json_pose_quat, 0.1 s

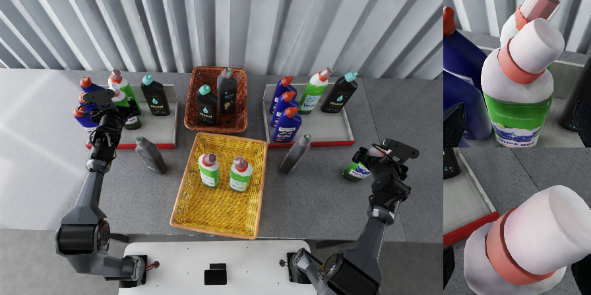R 313 -524 180, 67 -37 -64, -50 -87 -1, 97. L 510 335 214, 84 22 -50, 25 -97 0, 91. Camera -4 -8 926, 44 -1 -90, -2 -100 1
{"right": {"position": [0.313, -0.524, 0.180], "rotation": [0.104, 0.875, -0.236, 0.409], "gripper": 0.097}, "left": {"position": [0.510, 0.335, 0.214], "rotation": [0.065, -0.859, -0.109, -0.495], "gripper": 0.091}}

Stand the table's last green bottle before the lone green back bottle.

{"right": {"position": [0.315, -0.527, 0.177], "rotation": [0.109, 0.876, -0.233, 0.407], "gripper": 0.056}}
